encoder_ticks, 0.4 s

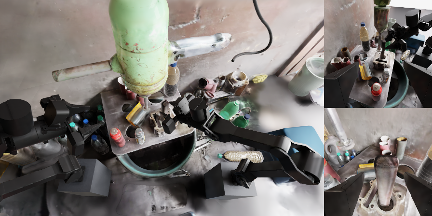R joints 53 77 42 12 1 3, 248 -27 179, 56 73 -40, 78 -62 -5, 63. L joints -53 34 69 -60 0 -1, 115 213 345, 55 -72 -43, -79 -61 1, 72. Camera -126 1 835, 50 -1 -87, 2 -100 2
2655,2925,2521,2185,2058,2087,63,1450,2435,2828,1369,2046,2042,72

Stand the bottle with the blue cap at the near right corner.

2656,2889,2513,2159,2060,2088,63,1450,2435,2828,1369,2046,2042,72
